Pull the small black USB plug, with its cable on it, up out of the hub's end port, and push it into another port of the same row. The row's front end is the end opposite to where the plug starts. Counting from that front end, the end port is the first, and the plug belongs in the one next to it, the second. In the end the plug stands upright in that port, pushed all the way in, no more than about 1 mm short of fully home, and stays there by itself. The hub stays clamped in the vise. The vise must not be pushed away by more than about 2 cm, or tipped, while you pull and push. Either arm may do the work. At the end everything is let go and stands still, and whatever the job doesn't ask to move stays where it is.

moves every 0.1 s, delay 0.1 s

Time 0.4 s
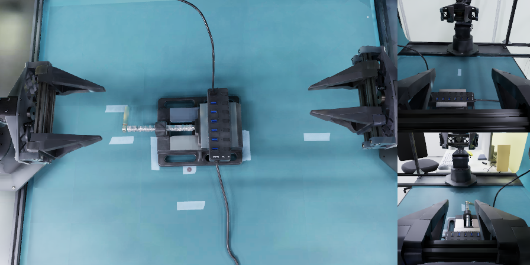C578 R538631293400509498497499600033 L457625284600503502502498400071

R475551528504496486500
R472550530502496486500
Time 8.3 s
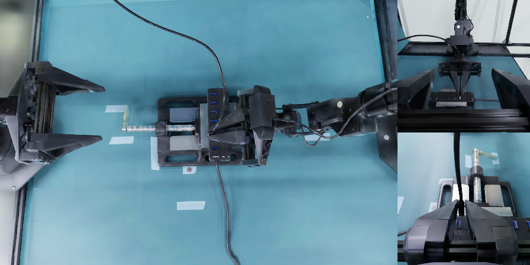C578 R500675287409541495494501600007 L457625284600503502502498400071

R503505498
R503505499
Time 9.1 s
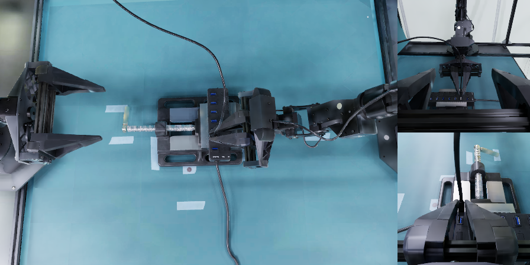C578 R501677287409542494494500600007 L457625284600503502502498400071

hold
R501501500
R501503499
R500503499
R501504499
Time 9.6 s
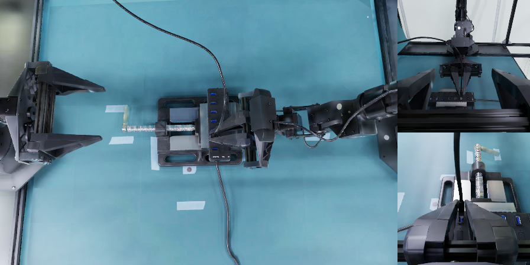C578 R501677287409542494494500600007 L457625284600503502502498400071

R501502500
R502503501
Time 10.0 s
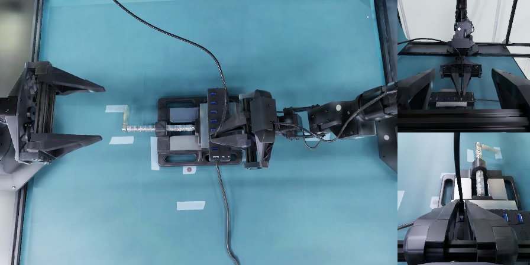C578 R501678286409542494494500600007 L457625284600503502502498400071

R501502501
hold
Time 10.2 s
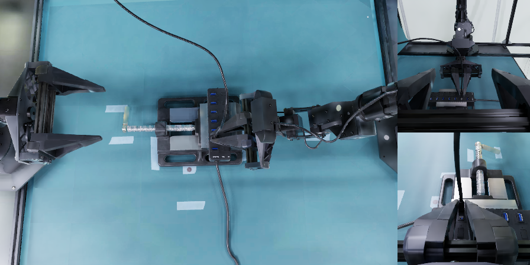C578 R501678286409541494494500600007 L457625284600503502502498400071

hold
hold
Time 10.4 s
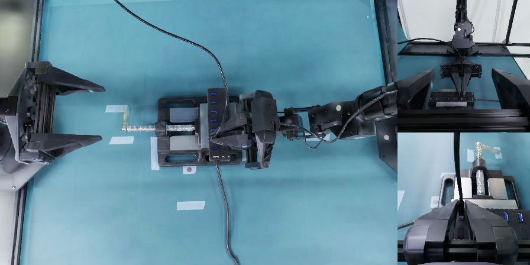C578 R501678286409541494494500600007 L457625284600503502502498400071

R500501499
R500501498500499499494
R501502498
R501501498500498499494
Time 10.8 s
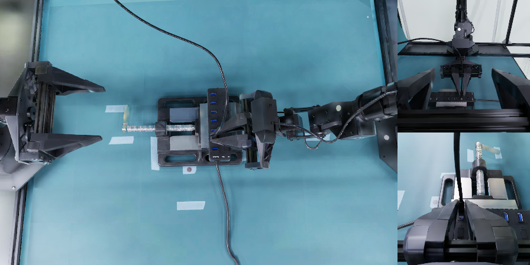C578 R501678286409541494494500600007 L457625284600503502502498400071

R501501497
R501501497
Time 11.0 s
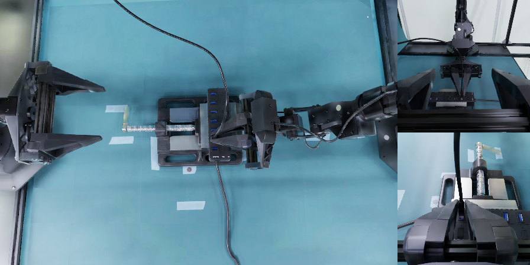C578 R501678286409541493493500600007 L457625284600503502502498400071

R502501498
R503502498
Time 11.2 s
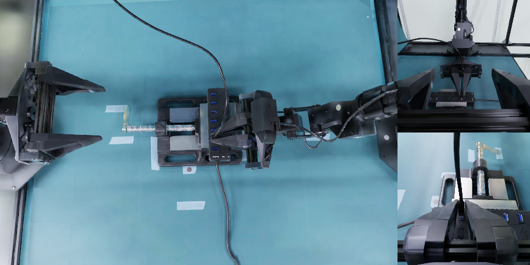C578 R501678286409541493493500600007 L457625284600503502502498400071

R504502499
R504502500500501499494
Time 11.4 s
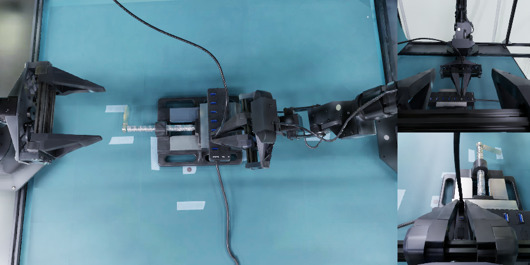C578 R501678286409541493492500600007 L457625284600503502502498400071

R504502499
R503502500
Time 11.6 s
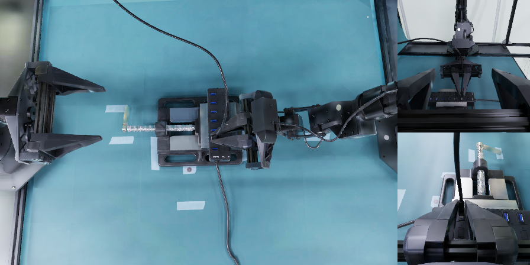C578 R501678286409541494493500600007 L457625284600503502502498400071

R502503500
R502503500
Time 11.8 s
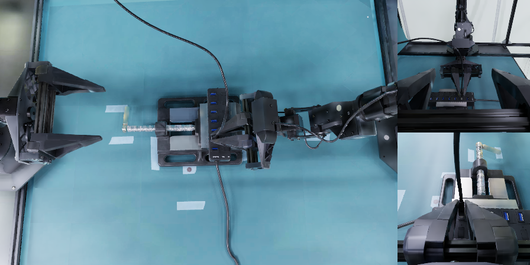C578 R501678286409541494493500600007 L457625284600503502502498400071

R502503500
R502503500
R502503500
R502503500
R502503500
R502503500
R501503500
R501503500
R501502500
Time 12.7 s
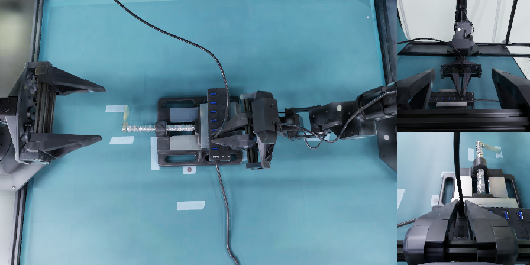C578 R502679286409541494493500600007 L457625284600503502502498400071

hold
R500503500501500497494
R498505499501500494494
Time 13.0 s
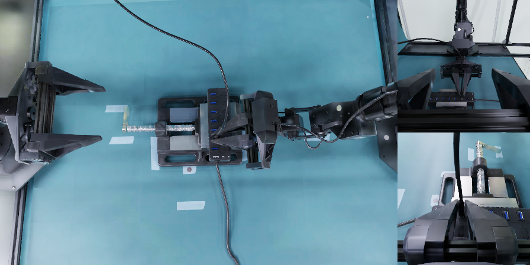C578 R502679286409542494493500600007 L457625284600503502502498400071

R497505500502498491494
R496504499502497491494
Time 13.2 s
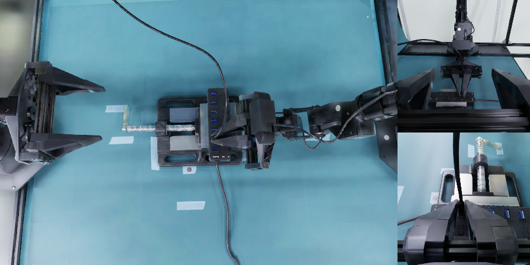C578 R501680286412547494493499600007 L457625284600503502502498400071

R497502499501496492494
R497503499501496494494
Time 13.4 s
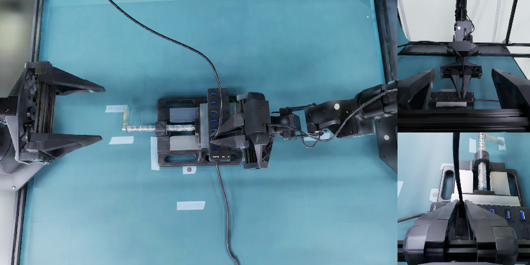C578 R501681286414551493491499600007 L457625284600503502502498400071

R498504499501497496494
R498505499
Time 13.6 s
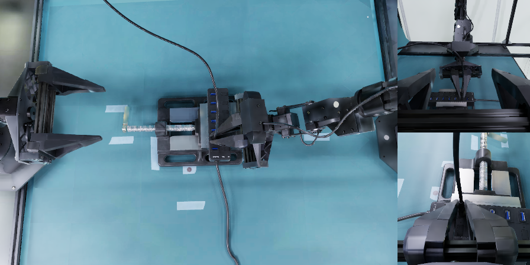C578 R501681286415553491489498599007 L457625284600503502502498400071

R498505499
R498504499
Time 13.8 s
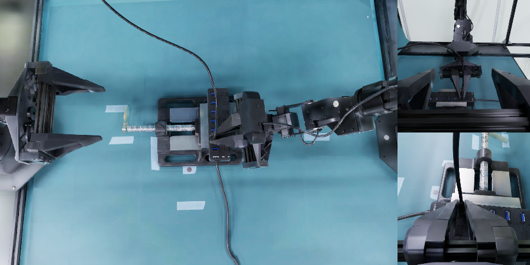C578 R501681286416553491488498599007 L457625284600503502502498400071

R497504499
R497504499
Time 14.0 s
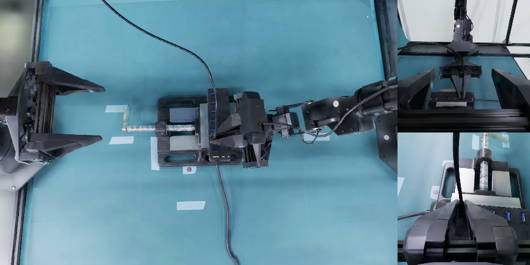C578 R501681286416553491488498599007 L457625284600503502502498400071

R497504499
R497504499
R497503499
R497504499
R497504499
R497503499
R497503499
R497504499
R497503499
R497504499
R497503499
R497504499
R499501500500500499524
R500499500500500499524
R500495500500500500517
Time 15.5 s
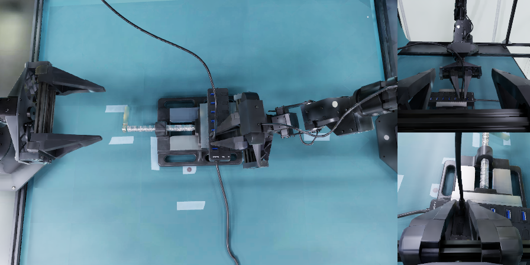C578 R501682287417555491488498599027 L457625284600503502502498400071

R500491498
R507485499
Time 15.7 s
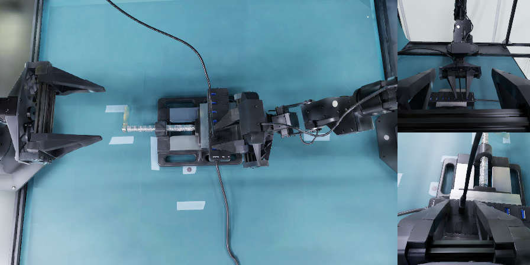C578 R502682286417555491488498599029 L457625284600503502502498400071

R513479500
R519473502
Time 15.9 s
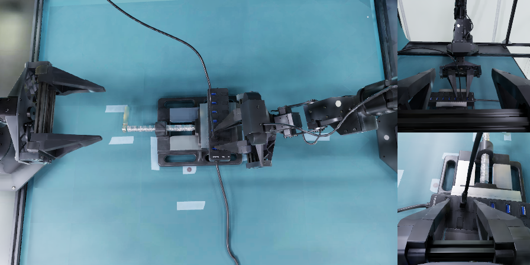C578 R505681286418557491487498599029 L457625284600503502502498400071

R521469503499501503500
R518473504499501503500
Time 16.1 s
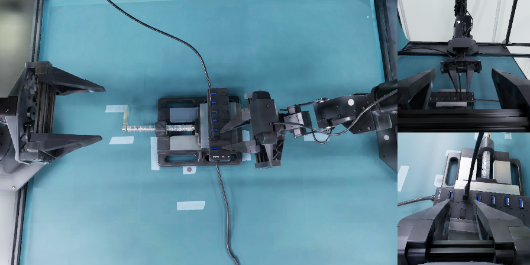C578 R509678286418557490486498599029 L457625284600503502502498400071

R513477506499501504500
R506484506499502503500
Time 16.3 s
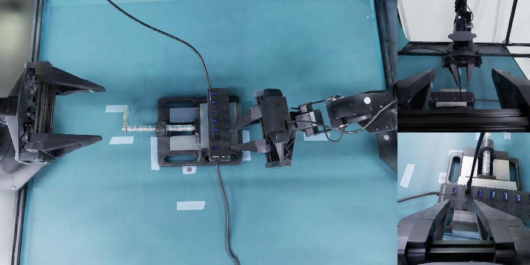C578 R512675285418556489486498599029 L457625284600503502502498400071

R500487506500502503500
R497490505499502503500
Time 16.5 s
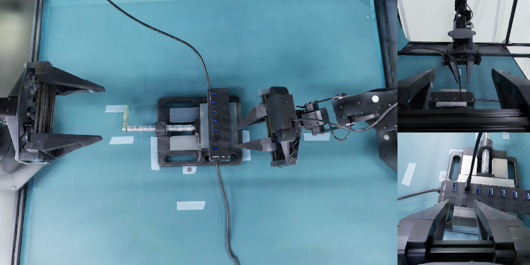C578 R514675286418556490486498599029 L457625284600503502502498400071

R495489504499502503500
R495489504499501504500
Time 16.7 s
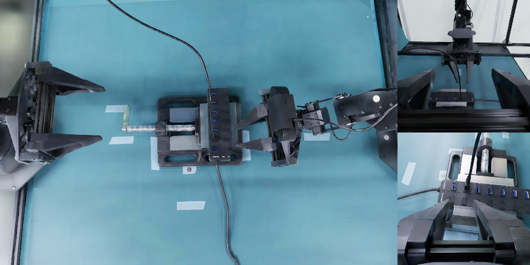C578 R514675286418557490486498599029 L457625284600503502502498400071

R495489504499502504500
R496491505500502503500
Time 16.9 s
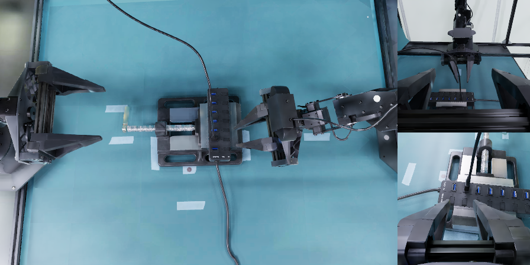C578 R513674286417555490487498599029 L457625284600503502502498400071

R496494503
R497496502
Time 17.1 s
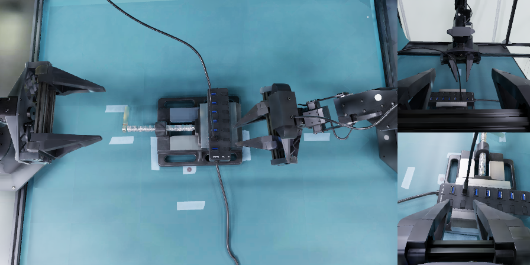C578 R513673287417555491488498599029 L457625284600503502502498400071

R497497501
R498498501
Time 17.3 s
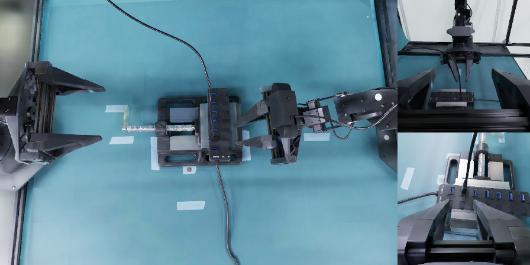C578 R513673287417554491488498599029 L457625284600503502502498400071

R498498500
hold
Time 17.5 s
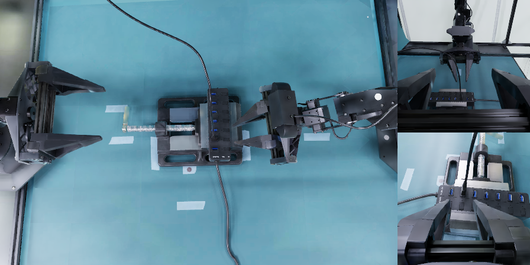C578 R513672287416554491488498599029 L457625284600503502502498400071

hold
hold
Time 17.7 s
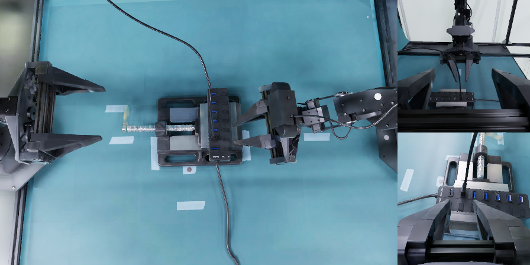C578 R512672287416554491488498599029 L457625284600503502502498400071

hold
hold
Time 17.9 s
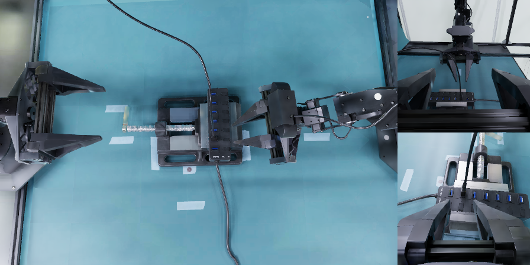C578 R512672287416554491488498599029 L457625284600503502502498400071

hold
hold
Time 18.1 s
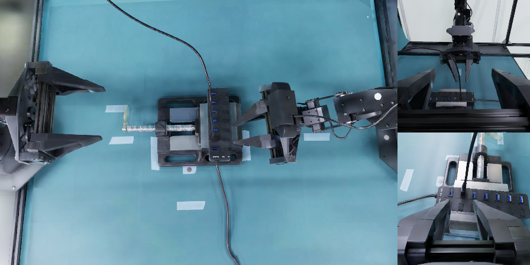C578 R512672287416554491488498599029 L457625284600503502502498400071

hold
hold
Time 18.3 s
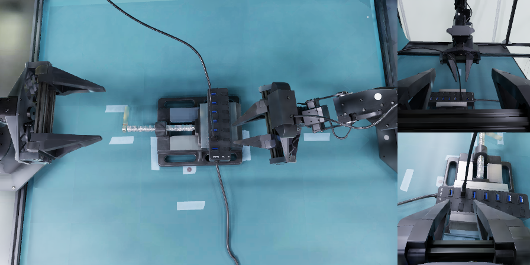C578 R512672287416554491488498599029 L457625284600503502502498400071

hold
hold
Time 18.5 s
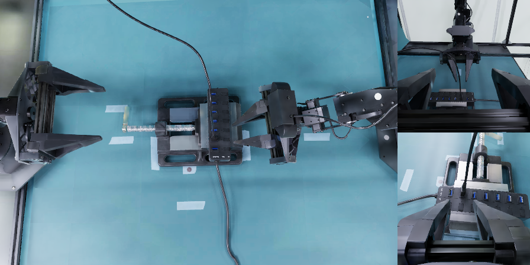C578 R512672287416554491488498599029 L457625284600503502502498400071

hold
hold
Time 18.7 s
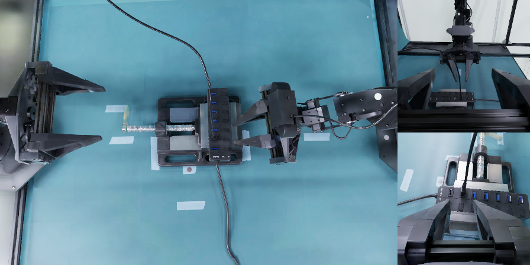C578 R512672287416554491488498599029 L457625284600503502502498400071

done
